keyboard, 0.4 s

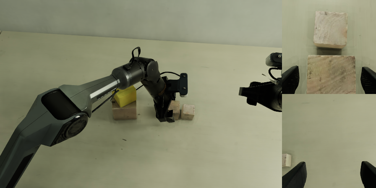R 317 480 316, 11 80 59, 98 1 -19, 71. L 103 667 381, 44 90 -7, -10 -3 -99, 81. Camera 702, 0 83 55, 100 0 0

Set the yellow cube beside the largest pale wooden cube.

L> a9 r37
